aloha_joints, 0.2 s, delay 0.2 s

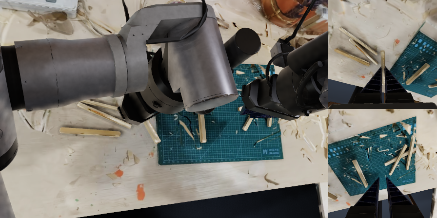R joints -42 -53 48 -115 -57 91 -17, 288 -198 65, 5 -2 -100, -20 -98 1, 21. L joints -58 29 -65 -99 57 90 -18, 285 27 47, 0 0 -100, 49 -87 0, 9. Camera 142 212 703, 21 -32 -92, -3 -94 33
[-1.020, 0.502, -1.127, -1.721, 0.998, 1.569, -0.306, 0.08, -0.725, -0.926, 0.842, -2.011, -0.997, 1.587, -0.298, 0.20]

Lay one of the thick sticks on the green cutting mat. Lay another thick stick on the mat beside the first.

[-1.112, 0.360, -1.162, -1.565, 1.022, 1.533, -0.108, 0.00, -0.725, -0.926, 0.842, -2.011, -0.997, 1.587, -0.298, 0.22]
